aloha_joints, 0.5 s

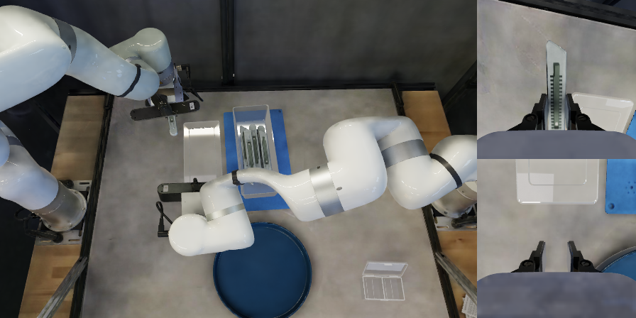R joints 15 62 -6 131 -12 71 106, -78 152 40, 28 1 -96, 4 -100 0, 26. L joints 41 2 1 37 -1 34 125, 276 251 70, 0 2 -100, 17 -98 -2, 22. Camera -323 60 978, 43 -1 -90, -3 -100 -1
[0.719, 0.027, 0.023, 0.654, -0.018, 0.600, 2.186, 0.25, 0.264, 1.089, -0.104, 2.283, -0.212, 1.232, 1.848, 0.30]

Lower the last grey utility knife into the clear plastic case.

[0.416, 0.307, 0.002, 1.163, -0.004, 0.818, 1.941, 0.00, 0.263, 1.089, -0.104, 2.283, -0.212, 1.232, 1.848, 0.28]
